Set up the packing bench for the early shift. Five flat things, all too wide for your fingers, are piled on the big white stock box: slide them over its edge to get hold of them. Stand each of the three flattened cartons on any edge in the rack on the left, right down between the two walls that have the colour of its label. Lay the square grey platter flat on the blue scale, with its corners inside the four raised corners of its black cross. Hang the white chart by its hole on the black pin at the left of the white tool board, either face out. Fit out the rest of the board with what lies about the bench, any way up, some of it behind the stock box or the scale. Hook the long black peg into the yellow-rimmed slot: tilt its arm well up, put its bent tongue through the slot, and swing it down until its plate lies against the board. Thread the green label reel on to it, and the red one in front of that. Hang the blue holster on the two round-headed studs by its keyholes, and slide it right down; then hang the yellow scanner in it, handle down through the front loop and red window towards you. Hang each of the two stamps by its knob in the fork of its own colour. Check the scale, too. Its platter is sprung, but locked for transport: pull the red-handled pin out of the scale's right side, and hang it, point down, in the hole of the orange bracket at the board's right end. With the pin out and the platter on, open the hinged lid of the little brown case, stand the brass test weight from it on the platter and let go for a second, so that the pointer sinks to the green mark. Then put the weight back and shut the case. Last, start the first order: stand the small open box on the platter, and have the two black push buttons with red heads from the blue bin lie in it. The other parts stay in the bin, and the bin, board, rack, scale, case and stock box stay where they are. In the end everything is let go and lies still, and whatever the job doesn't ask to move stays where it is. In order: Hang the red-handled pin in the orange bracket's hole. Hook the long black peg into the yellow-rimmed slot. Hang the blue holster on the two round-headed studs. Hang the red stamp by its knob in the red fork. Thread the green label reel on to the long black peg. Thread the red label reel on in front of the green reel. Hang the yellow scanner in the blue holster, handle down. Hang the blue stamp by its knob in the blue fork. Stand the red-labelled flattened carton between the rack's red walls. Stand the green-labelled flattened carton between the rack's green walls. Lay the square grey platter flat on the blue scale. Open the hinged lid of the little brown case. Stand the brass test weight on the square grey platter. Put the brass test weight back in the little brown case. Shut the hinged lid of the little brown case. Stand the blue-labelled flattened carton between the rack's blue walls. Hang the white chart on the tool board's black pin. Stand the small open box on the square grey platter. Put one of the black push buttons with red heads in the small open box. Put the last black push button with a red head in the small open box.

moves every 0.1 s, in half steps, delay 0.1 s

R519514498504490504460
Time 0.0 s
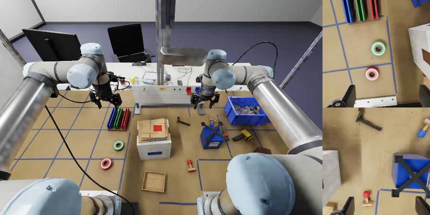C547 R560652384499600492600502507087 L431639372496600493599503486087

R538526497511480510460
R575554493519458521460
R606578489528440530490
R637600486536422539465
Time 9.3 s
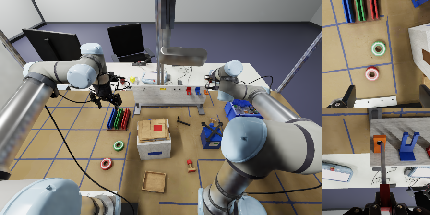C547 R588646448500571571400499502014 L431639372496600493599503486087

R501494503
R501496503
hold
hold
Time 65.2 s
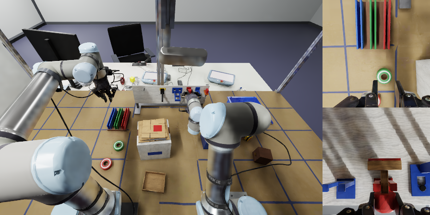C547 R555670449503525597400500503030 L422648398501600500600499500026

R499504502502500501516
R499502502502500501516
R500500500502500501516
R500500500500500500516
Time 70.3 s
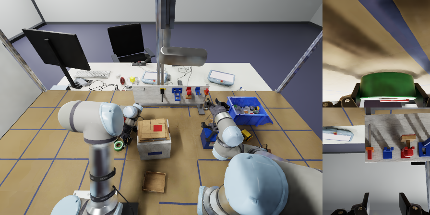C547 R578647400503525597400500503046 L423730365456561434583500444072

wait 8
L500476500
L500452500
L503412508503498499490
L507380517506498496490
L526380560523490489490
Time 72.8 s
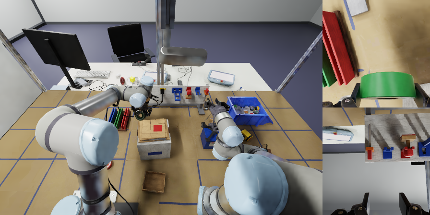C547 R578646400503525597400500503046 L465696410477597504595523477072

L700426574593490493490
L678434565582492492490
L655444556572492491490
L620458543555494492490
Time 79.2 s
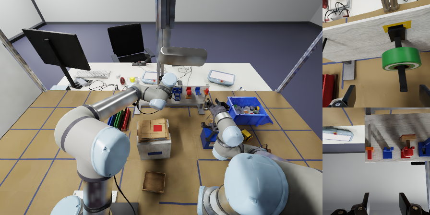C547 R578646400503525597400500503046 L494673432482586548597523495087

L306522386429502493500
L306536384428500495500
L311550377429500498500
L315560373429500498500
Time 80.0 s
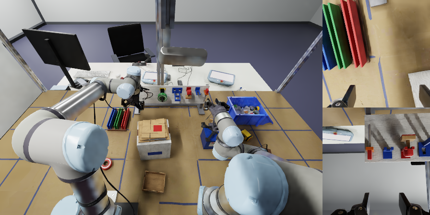C547 R578646400503525597400500503046 L449683404484598492598514483087

L361588336429502502500
L371590329429504502500
L385592321427504503500
L394594314427506503500
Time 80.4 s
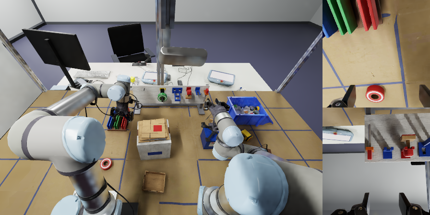C547 R578646400503525597400500503046 L431694384483592464597510479087

L410590315428506504500
L422586317433506504500
L439576337440506503500
L450566356448506505500
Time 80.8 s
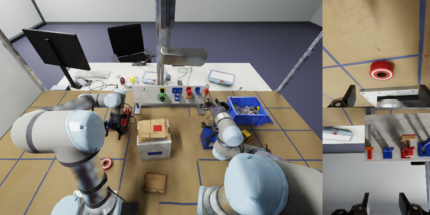C547 R578646400503525597400500503046 L420705363480577439597505474087

L464550390461504503500
L474536418470504503500
L484522447481502502500
L491512469488502501500
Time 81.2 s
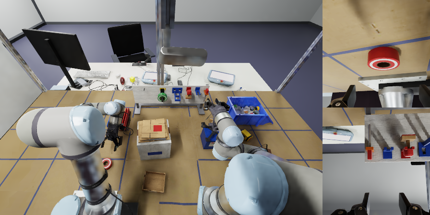C547 R578646400503525597400500503046 L415712348478564426596501472087

L495506484
L497504492
hold
hold
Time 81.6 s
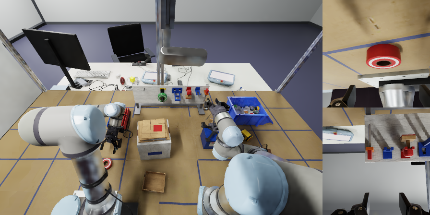C547 R578646400503525597400500503046 L414713345477561424596500471087

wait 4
L498516495
L496532489500504500500
L494556477502508501500
L489572468502510501500
L486576457502510501500
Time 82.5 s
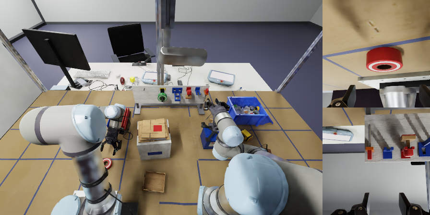C547 R578646400503525597400500503046 L414716344476561424595500470087

L483576449500508500500
L483564449
L484552452
L485540459
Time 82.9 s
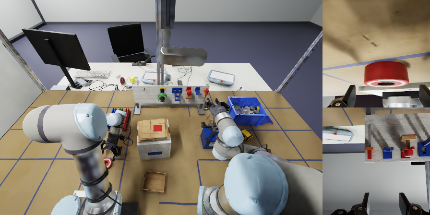C547 R578646400503525597400500503046 L412725338473561425594500467087

L489532465
L492522476
L494514486
L497508492500500500460
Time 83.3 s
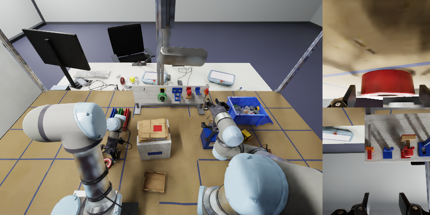C547 R578646400503525597400500503046 L410729334473561425594500466087

L497504496500500500460
L498502499500500500460
hold
L500500500500500500460
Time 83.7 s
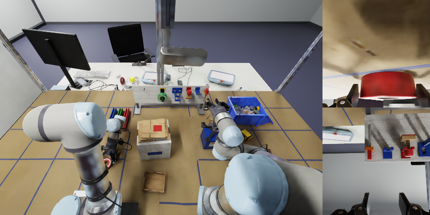C547 R578646400503525597400500503046 L410730333473561425594500466076

L502498501502500501460
L502498501502500501460
L502498501502500501460
hold
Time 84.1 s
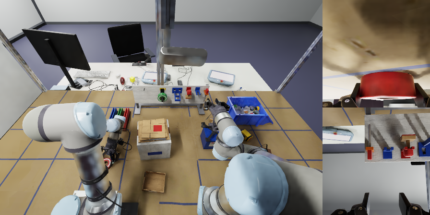C547 R578646400503525597400500503046 L410730333473561425594500466073

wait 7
L498478499
L498454499
L504414509503498499490
L508382520506496496490
L527384561521488495490
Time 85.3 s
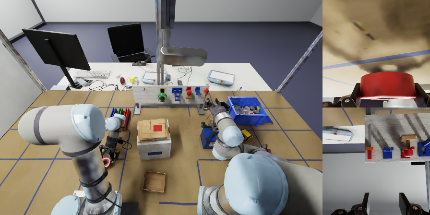C547 R578646400503525597400500503046 L410727333473561426594501466073

L544396599533482492490
L561418641547476488490
L574436672555472485490
L586446694560470483490
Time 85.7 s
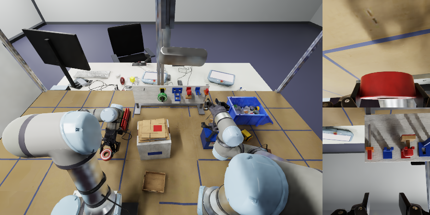C547 R578646400503525597400500503046 L415712343480571432596502473073

L592452703564468483490
L602452706565470482490
L612450704567470482490
L626446694568472485490
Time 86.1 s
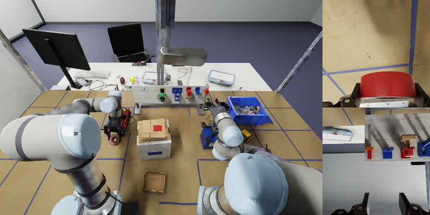C547 R578646400503525597400500503046 L426707367493587451599500486073

L639444687570474486490
L653442672571476489490
L666440660572480491490
L676438643572482494490
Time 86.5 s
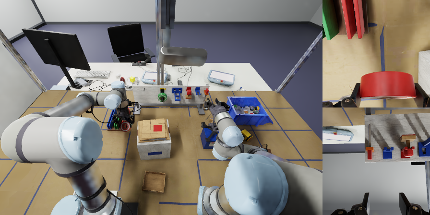C547 R578646400503525597400500503046 L439702387501597474600498496073

L686436632573486497490
L694434618576488500490
L700434610577492503490
L703436600577496503490
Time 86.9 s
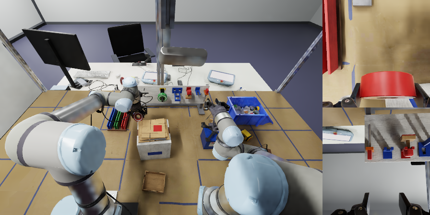C547 R578646400503525597400500503046 L463694406503600509600497502073

L705436595579500504490
L688440584572502503490
L672446576566504502490
L635456557553502502490
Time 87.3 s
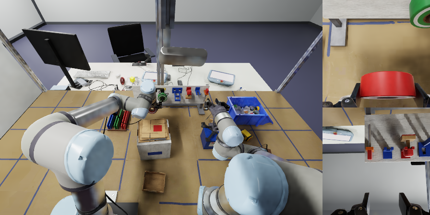C547 R578646400503525597400500503046 L487686418501592540600498502073

L604468543539502502490
L567480527526502502490
L538488517515500501490
L520494510509500500490
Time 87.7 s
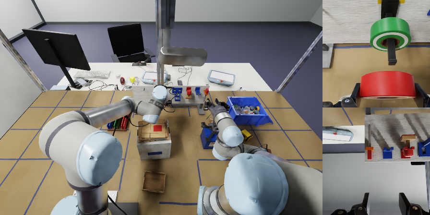C547 R578646400503525597400500503046 L501682423501583556600499500073

L509498505
L505500503
hold
hold
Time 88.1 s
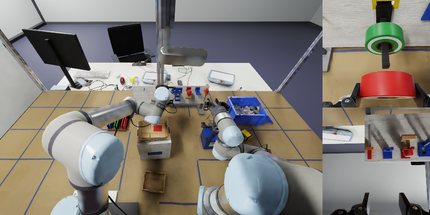C547 R578646400503525597400500503046 L503681424501581558600499500073

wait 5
L498502504
L496504507
L496504512
L496504516
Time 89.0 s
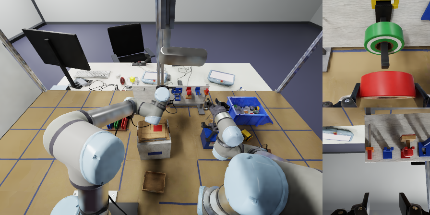C547 R578646400503525597400500503046 L503682424501581558600499500073

L498502521
L499502524
L500502527
L500502527
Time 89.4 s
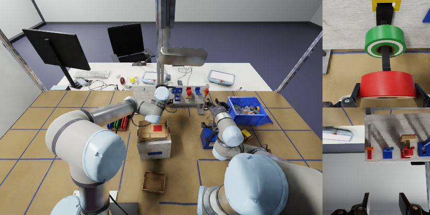C547 R578646400503525597400500503046 L502682427501581558600499500073

L500502522
L499500515
L500500509
L500500504
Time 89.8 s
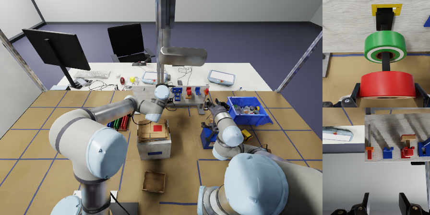C547 R578646400503525597400500503046 L503682429501581558600499500073

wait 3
L500500513
L500502527
L499502538
L500504545
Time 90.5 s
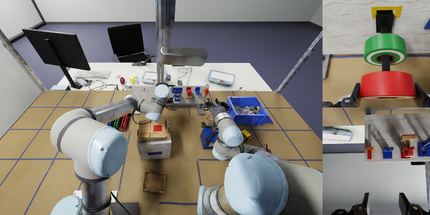C547 R578646400503525597400500503046 L503682431501581558600499500073

L499510542
L501516538
L500516527
L500512518
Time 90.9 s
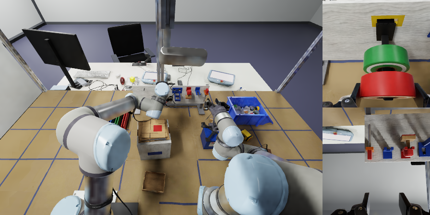C547 R578646400503525597400500503046 L502684436501581558600499500073

L500506509500500500515
L500502504500500500515
L501500503500500500515
L500500500500500500515
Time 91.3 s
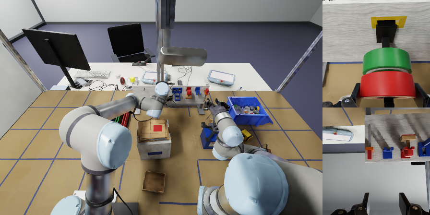C547 R578646400503525597400500503046 L502685438501581558600499500073

L500500500500500500515
hold
hold
hold
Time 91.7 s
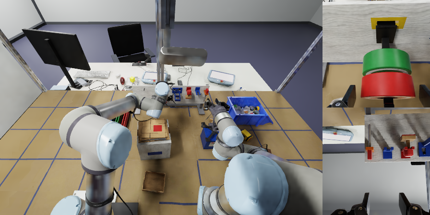C547 R578646400503525597400500503046 L503685438501581558600499500087

hold
R518516496494506504509 L500482487
R535532493487514509509 L499466475
R572564482471530521509 L500432451
R602592475460544531509 L501404431
R632618466449556539500 L500416442
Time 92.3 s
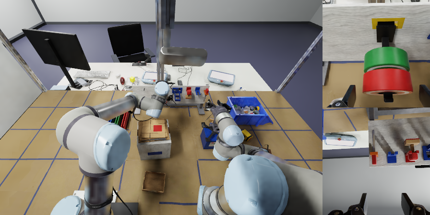C547 R582650399507530595400496509054 L502681435501582558600499500087

R650636460441566546500 L500438455
R662646454435570548500 L500462473
R667650452434574552500 L501480485
R670652452432576551500 L502490492
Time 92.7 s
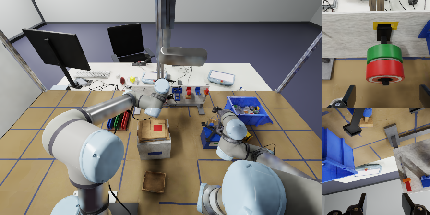C547 R599666395522554581408484536055 L502673429501582558600499500087

R671652450431576552500 L500494496
R669654449431576552500 L501496498
R669652449431576552500
R667650450432574551500
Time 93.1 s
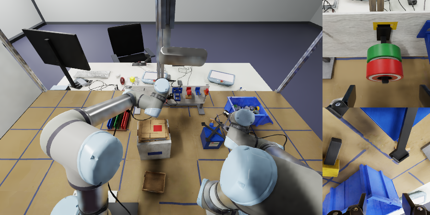C547 R620685389529580553429481568055 L502672429501581558600499500087

R665648449432574551500
R639624456443562543500
R613602463452552536500
R575568475468536524500
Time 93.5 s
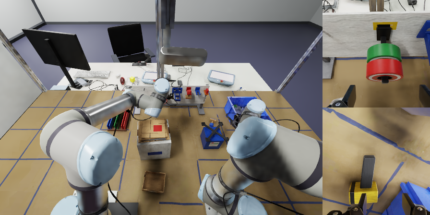C547 R639702383522595521456491589055 L503672429501581558600499500087

R546542485481522515500
R524522492489512508500
R513510496496506504500
R507504499
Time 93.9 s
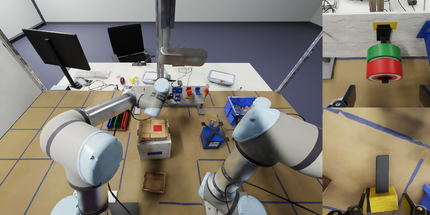C547 R646709381515598508467497594055 L503672429501581558600499500087

R504502500
hold
hold
hold
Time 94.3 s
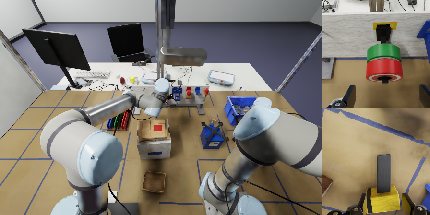C547 R647709381515599507468498595055 L503672429501581558600499500087

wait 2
R491516500
R483532498
R475558496
R469580495497500501500
R475590496
R483596498
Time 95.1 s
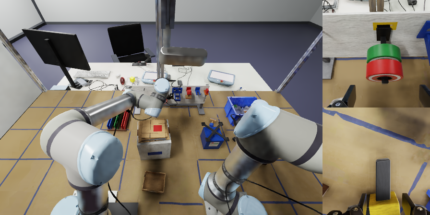C547 R644715381515599508468498595055 L503672429501581558600499500087

R491588500
R497578501
R500564500
R502552501
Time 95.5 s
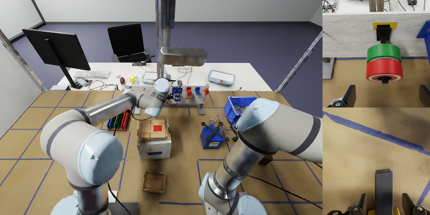C547 R643725381514599507468498595055 L503672429501581558600499500087

R501536498
R501524498
R499514497497500501460
R499508497497500501460
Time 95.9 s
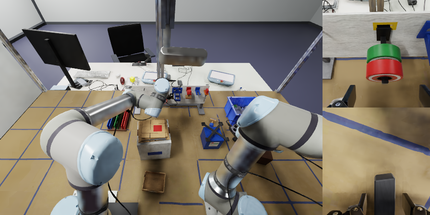C547 R643730381514599507468498595055 L503672429501581558600499500087

R499504497500500500460
hold
R500500500500500500460
R500502500500500500470
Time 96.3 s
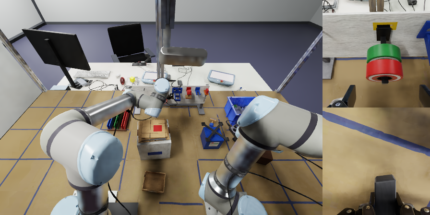C547 R643731381514599506468498595029 L503672429501581558600499500087

R499502497500500500470
R500502500500500500470
R500500500
R500500500
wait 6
R500478500 L510484489491482495491
R500454500 L520466479481464488491
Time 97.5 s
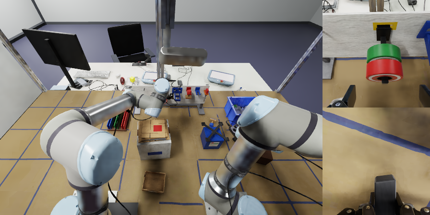C547 R643731381514599507468498595029 L503672429501582558600499500087

R494412499501496498490 L540430460463432475491
R489376499504492497490 L558402444447404464490
R460356495512470490490 L571380431435382456495
R432348493520450483490 L579368419426366451500
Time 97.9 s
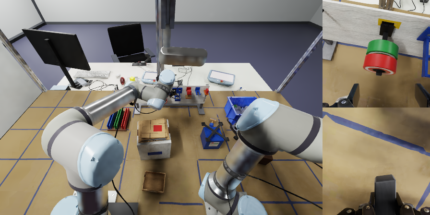C547 R643723381514599507467498594029 L507665425496589546596491525078

R393348491531426475490 L584358410421358449500
R360352490540408466490 L587354407419354448500
R337356494548398459490 L588352406417352447500
R321360499552392455490 L589350408415352446500
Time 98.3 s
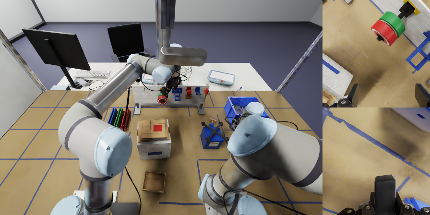C547 R632704380519596523442492581029 L517649415501599514564489576079

R311366505554392451490 L590350411415352446500
R304372511553392448490 L591350414417354447500
R297380516554394447490 L578372430429376455500
R292384521554396447490 L565394443440400463500
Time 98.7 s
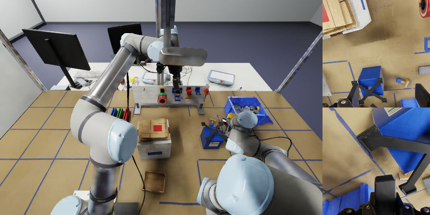C547 R610688381520583552411493546029 L528631405524596486508512599079

R289390523554398447490 L543426464461432476500
R287394527554400447490 L525452477477460484500
R284396528554404447490 L513476488487478491500
R283398529556408447490 L506488496494490495500
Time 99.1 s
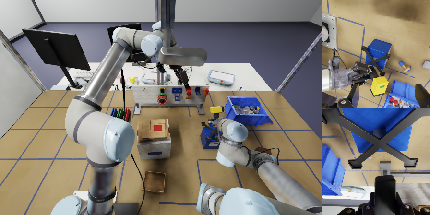C547 R585675385509565575400509504029 L534621399542589479478532592079

R284400528557414450490 L503494499
R287400527557418453490
R319414521551432461490
R351424516545444469490
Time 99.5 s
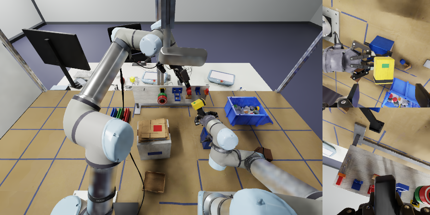C547 R560663389490547588409532473029 L535620399544587479476534591079

R399448509531462480490
R438466507520478488490
R467480503510488494490
R483488503506494496490
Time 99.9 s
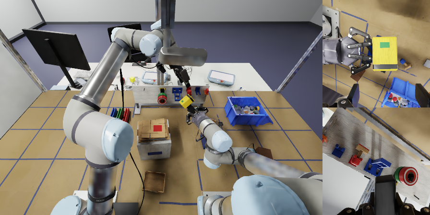C547 R546656390478535591419545463029 L535619399544587479476534591079

R490492502
R495494502
R497496501
hold
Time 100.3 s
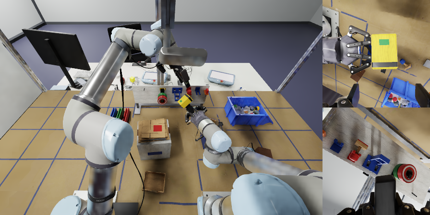C547 R544655390477534591420547462029 L535620399544587479476534591079

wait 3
L499518493
L498536486
L500560478501498498500
L499576470
